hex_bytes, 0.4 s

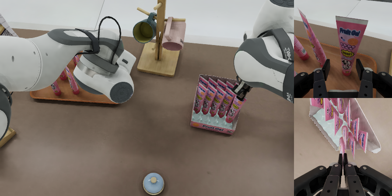R 291 679 479, -1 100 -1, 75 2 66, 5. L -159 779 735, -24 49 84, 96 1 27, 57. Camera 851, -1 82 57, 100 1 0

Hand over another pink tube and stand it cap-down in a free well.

7F880283A800800800FFF80A800840800800800577
